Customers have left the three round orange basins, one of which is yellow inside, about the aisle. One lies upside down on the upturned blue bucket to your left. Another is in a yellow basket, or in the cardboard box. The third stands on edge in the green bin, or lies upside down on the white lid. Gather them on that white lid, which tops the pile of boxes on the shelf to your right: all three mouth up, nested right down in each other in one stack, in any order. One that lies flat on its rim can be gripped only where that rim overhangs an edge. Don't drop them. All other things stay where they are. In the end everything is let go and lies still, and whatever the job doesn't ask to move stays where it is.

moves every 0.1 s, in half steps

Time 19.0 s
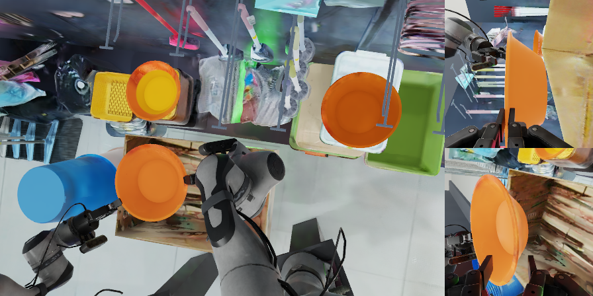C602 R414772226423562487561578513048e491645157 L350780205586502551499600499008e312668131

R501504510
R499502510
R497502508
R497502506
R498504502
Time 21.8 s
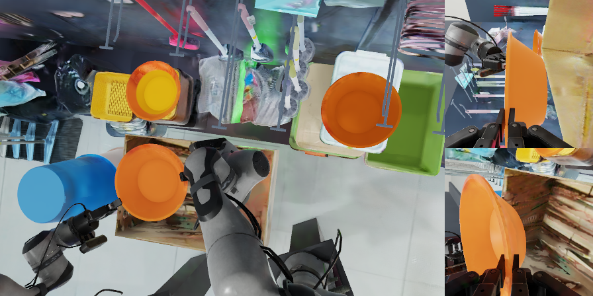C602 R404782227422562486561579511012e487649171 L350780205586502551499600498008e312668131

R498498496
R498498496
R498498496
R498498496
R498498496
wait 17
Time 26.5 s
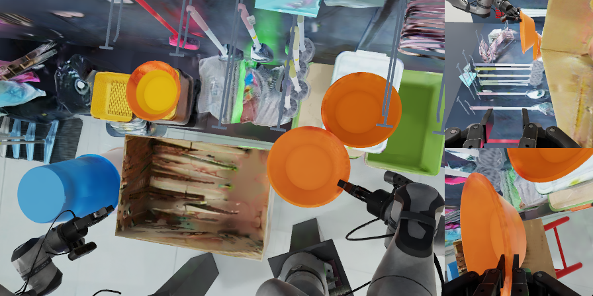C602 R531792223436569534561573468012e517648163 L340780199586501551499600499040e309669128

R685532578502548496490
R661538616502552500490
R642546638500554502490e555558610
R619558648498552504490e548564618
R603572650496548504490
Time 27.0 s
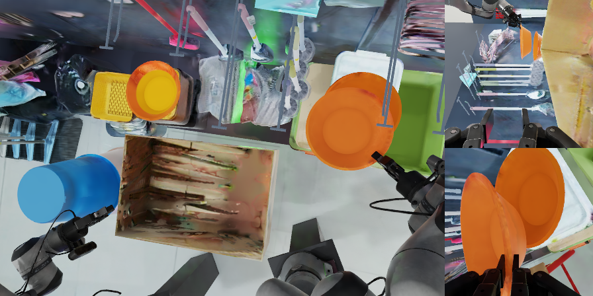C602 R553793244448566555546576454012e524653173 L340780199586501550499600499040e309669128

R579594607494534501490
R565610567492522497490
R551608528492512495490
R546598505494508495490
R543572497497504494490
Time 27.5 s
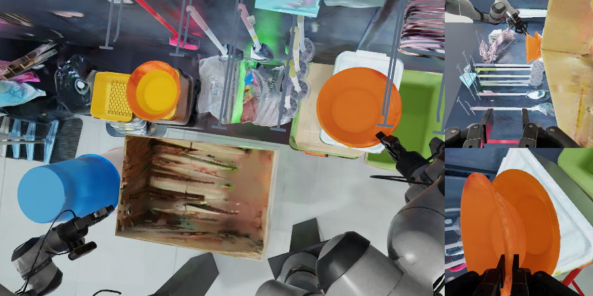C602 R558806259455565561536576445012e529663189 L340780199586501550499600499040e309669128

R541550492499502492490
R537532492499500492490
R535522494501500492490
R533518491501500492490
R531520489499500492490
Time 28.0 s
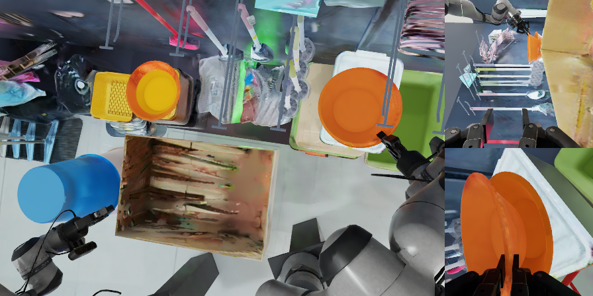C602 R560809260456566561536575445012e531665191 L340780199586501550499600499040e309669128

R529520489499500494490
R521518492
R511512495
R502506500
hold
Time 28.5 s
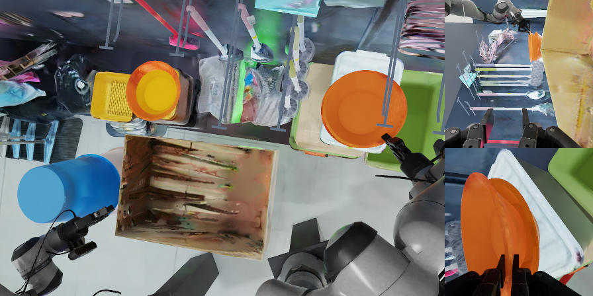C602 R563812258457567561538574445012e533667192 L340780199586501550499600499040e309669128

R496496502
R498496500
R498496498
R498496498
R498496498
R498496498
R498496498
R498496498
R498504498
R498514498502498500490
R496526498
R496538500504496498490
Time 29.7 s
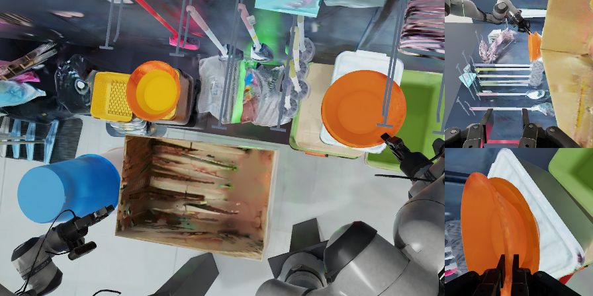C602 R563813258457567560539574445012e533667192 L340780199586501550499600499040e309669128

R496540500
R500536504
R501524508504500500514
R505512513
R505502513506500501514
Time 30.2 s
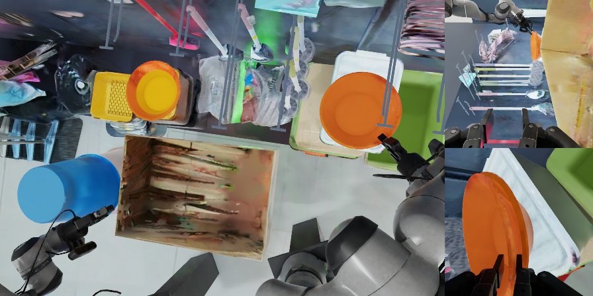C602 R562816258457567560540574446023e534670194 L340780199586501550499600499040e309669128

R505498511506500501506
R513492493504500502504
R520486480504500502505
R525474456502498502500
R525462438500496502500
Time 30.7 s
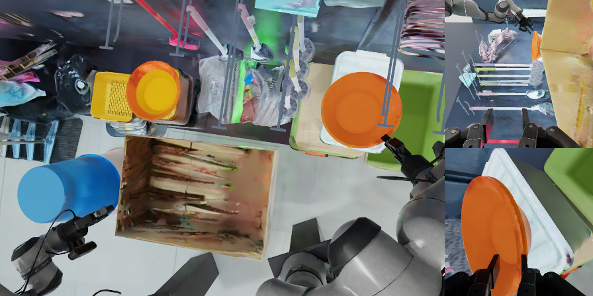C602 R564816256457568560540574446031e535669193 L340780199586501550499600499040e309669128

R482458428489490505500
R438458425481486508500
R370468434471482509500
R323478441463478508500
R294488448459478506500
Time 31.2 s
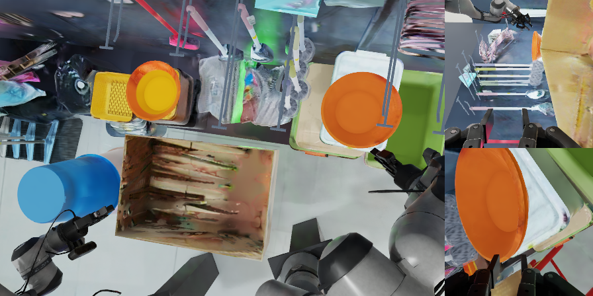C602 R552811244449573545544567440031e528662187 L340780199586501550499600499040e309669128

R284492451459478504500
R286490453464480502500
R292488452468482501500
R298484454474484499505
R301484459478486500505
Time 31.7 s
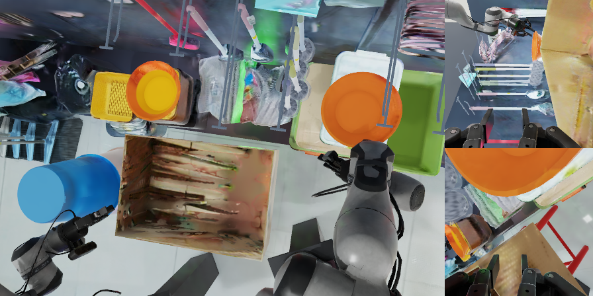C602 R511811239443579521552555434034e512654183 L340780199586501551499600499040e309669128

R302484467482488500505
R302484475486490500500
R303486479490490501500
R305488483492490501500
R306490487494490501500
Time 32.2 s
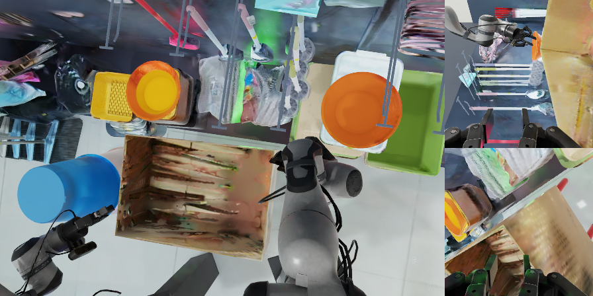C602 R473808236440580509558551436036e499651179 L340780199586501551499600499040e309669128

R306492493496490502500
R307494503500490502500
R305496515504490502500
R306500529508490503505
R305510539508490505505
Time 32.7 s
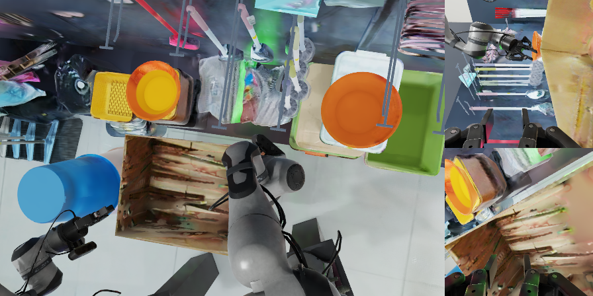C602 R436804237438578506563554444040e488652179 L340780199586501551499600499040e309669128

R309518558510488505505
R313524574511488507500
R322534600515486508500
R330544619517486508500
R347566636521484506500
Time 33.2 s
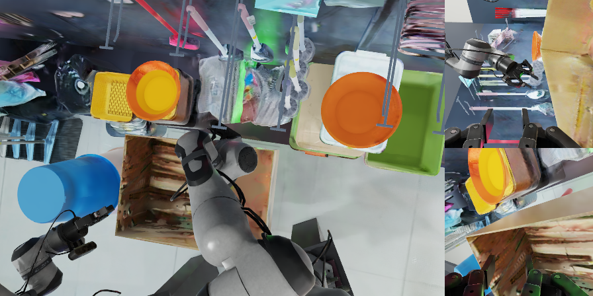C602 R405802248434575507565561455042e478658187 L340780199586501551499600499040e309669128

R358586646522484502500
R380620648521482496500
R393646649521484492500
R420672650519486490500
R438690648517490490500
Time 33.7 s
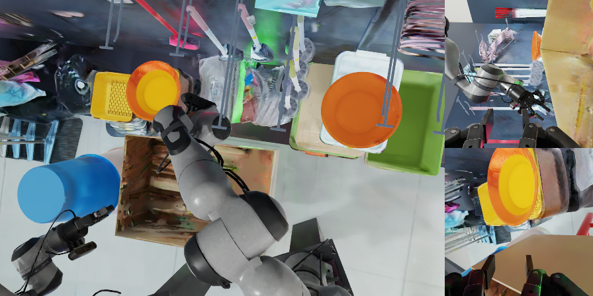C602 R383817275433574510570566473042e466683205 L340780199586501551499600499040e309669128

R464698647515492494500
R482698647515494496500
R494674628510496501500
R498648608508498505500
R493604570503498506500
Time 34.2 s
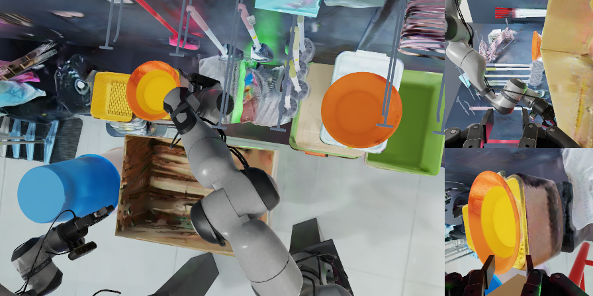C602 R383844298435575515572567480042e460712215 L340780199586501551499600499040e309669128

R488566539
R484538516
R485524504
R488520497
R493524491
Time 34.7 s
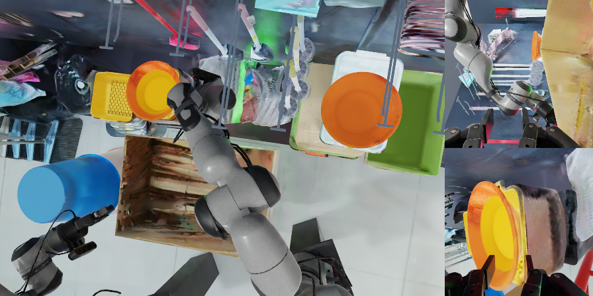C602 R381847303433573516570569480042e460721216 L340780199586501551499600499040e309669128

R497526490
R501522492
R500514496
hold
R500496502
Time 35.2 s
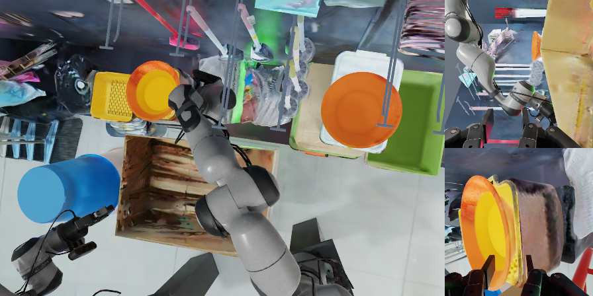C602 R381851302433573514570568480042e459724216 L340780199586501551499600499040e309669128

R500494502
R502494500
R502496496
R502498496
R502498496
R502498496
R502498496
R502498496
R490510501
R477522506
R460540514500500498494
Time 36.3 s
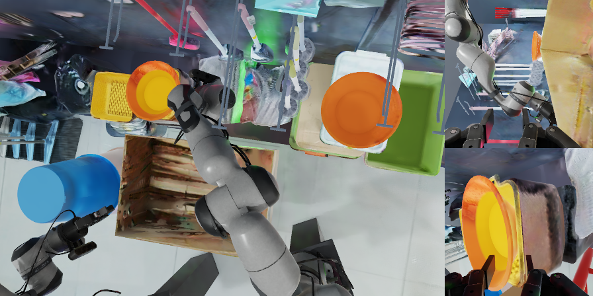C602 R380851302433573514570568480042e459724216 L340780199586501551499600499040e309669128

R445556522500500498494
R445560522502500500495
R451558521
R468542521
R482526522
